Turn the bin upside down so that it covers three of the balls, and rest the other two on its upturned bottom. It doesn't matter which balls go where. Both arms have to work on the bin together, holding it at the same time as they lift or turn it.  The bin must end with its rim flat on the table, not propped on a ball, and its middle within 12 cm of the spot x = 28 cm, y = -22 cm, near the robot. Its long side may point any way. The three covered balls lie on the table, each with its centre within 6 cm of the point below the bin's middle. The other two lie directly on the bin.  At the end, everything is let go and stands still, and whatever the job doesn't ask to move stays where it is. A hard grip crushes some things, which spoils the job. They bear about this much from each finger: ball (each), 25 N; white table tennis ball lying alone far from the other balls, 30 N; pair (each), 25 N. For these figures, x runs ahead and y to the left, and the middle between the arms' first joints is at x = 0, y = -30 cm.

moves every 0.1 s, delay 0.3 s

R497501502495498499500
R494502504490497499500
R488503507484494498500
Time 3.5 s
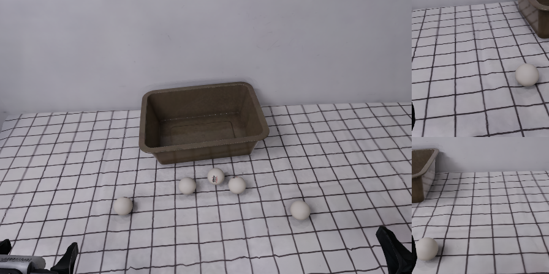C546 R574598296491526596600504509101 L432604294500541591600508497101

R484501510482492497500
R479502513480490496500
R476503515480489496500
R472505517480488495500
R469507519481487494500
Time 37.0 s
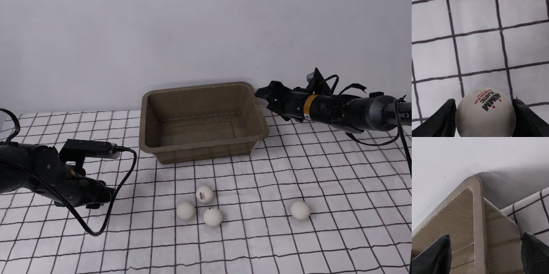C546 R534612391444541572561579503049 L435626327497595531600506492039

L498509506498500500500
L498506507498500500500
L499504507
L499504506499500500500
L500505505499500500500
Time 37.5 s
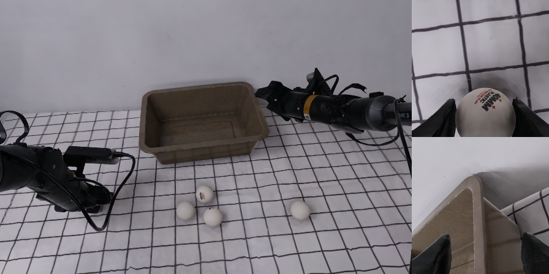C546 R534612391444541572561579503049 L433632326495597525600506494039

L500504506499500500500
L500502506500500500514
L500500505500500500507
L500499504
L500498505
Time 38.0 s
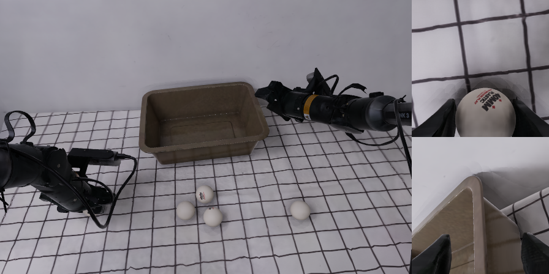C546 R534612391444541572561579503049 L433634327495597522600506494041

L500497505
L500498505
L500498503
L500499501500500500512
L499500500500500500512
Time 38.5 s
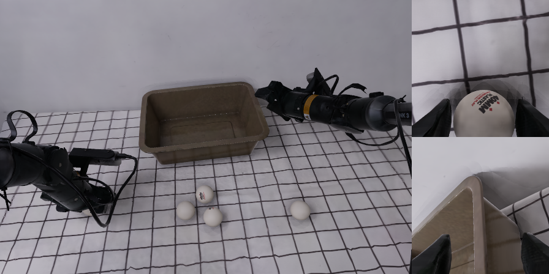C546 R534612391444541572561579503049 L433635327495597522600506494047

L499500500500500500507
hold
hold
hold
hold
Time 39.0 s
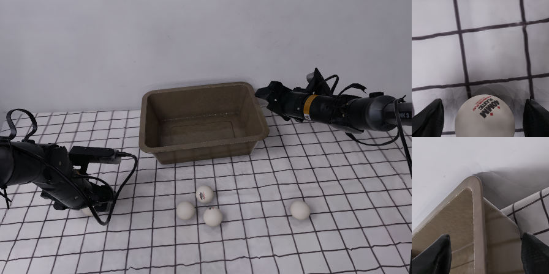C546 R534612391444541572561579503049 L433634328495597523600506494057

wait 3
L501487500505499501500
L501474500510499501500
L503468507517496501500
L506469514522495501500
L510475525524493497500
L512478532524492493500
L514481536522492488500
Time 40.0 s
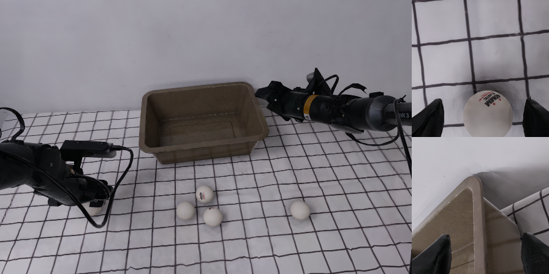C546 R534612391444541572561579503049 L433628329494594533600507498057

L515482538521492485500
L515486539520492484500
L515488541519492483500
L514486544519491482495
L514484545519492481495
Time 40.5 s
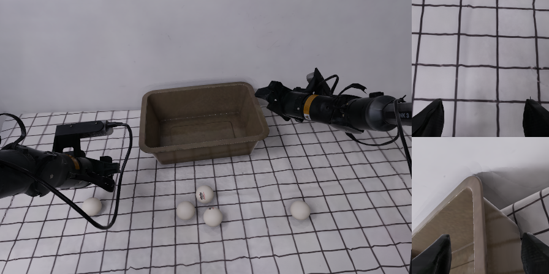C546 R534612391444541572561579503049 L437620342498581558599495510057

L514484544518494479495
L514484542517496478500
L514485539514498476495
L514485536512500475500
L515486533508502474500
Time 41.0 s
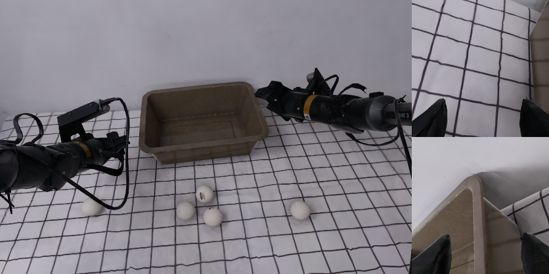C546 R534612391444541572561579503049 L442617358509565575593467518052

L515487529506504475500
L512490520504504482500
L511491516503505485500
L510492514502505486500
L509492513501505486500
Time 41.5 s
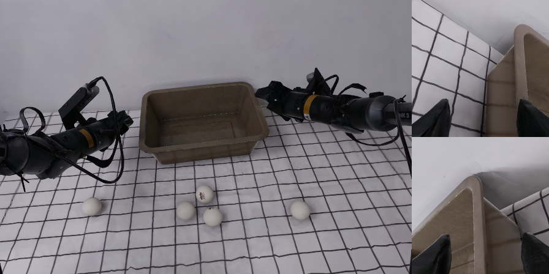C546 R534612391444541572561579503049 L446614372526551582577437514048

L509492511501505488500
L508493507501504492500
L508494506501504493500
L507494507501504493500
L507494508500504492500
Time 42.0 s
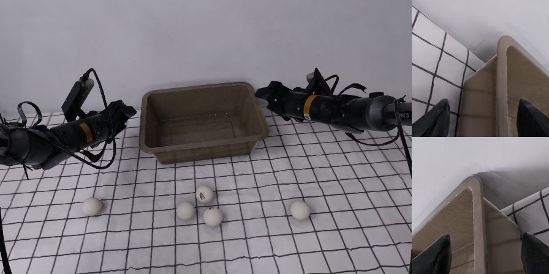C546 R534612391444541572561579503049 L448612378537545581565425511048

L507493508500505491500
L506494505500504493500
L505495502501503496500
L505496499501502498500
L504496499
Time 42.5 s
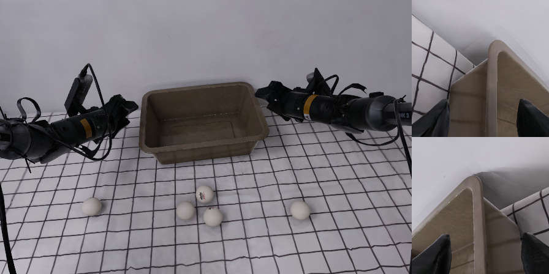C546 R534612391444541572561579503049 L449611381544542580558420510048

L504496499
L504496499
L504497499
L502498499
hold
